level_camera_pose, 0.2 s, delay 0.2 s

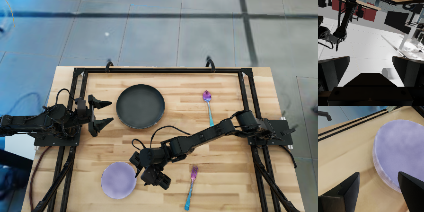R -69 926 79, -56 69 -46, -77 -22 60, 44. L -200 813 336, 97 -5 23, -21 26 94, 80. Camera 1030, 0 91 40, 100 0 0
R483732270444569454423478560044 L450703334597495523479526594080

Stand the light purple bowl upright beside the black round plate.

R481732268446570453422478558044
